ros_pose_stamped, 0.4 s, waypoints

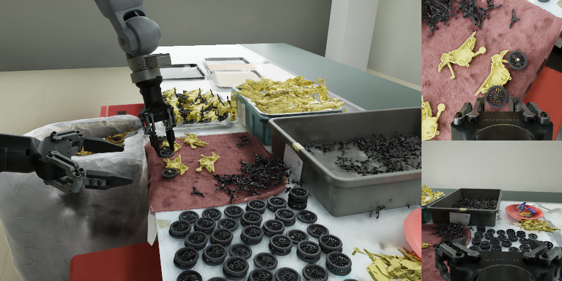R 428 -223 186, 96 12 -26, 12 -99 -1, 102. L 507 139 33, 16 -27 -95, -87 -50 0, 39. Camera 453 -701 421, 19 90 -39, 98 -20 0
right_pose: {position: {x: 0.4281, y: -0.2225, z: 0.1859}, orientation: {x: -0.791, y: -0.046, z: -0.608, w: 0.043}}
right_gripper: {position: 0.1018}
left_pose: {position: {x: 0.5071, y: 0.1394, z: 0.0334}, orientation: {x: 0.855, y: -0.493, z: 0.138, w: 0.079}}
left_gripper: {position: 0.0391}

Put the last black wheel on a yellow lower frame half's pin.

left_pose: {position: {x: 0.5059, y: 0.1403, z: 0.0265}, orientation: {x: 0.856, y: -0.492, z: 0.138, w: 0.079}}
left_gripper: {position: 0.0282}
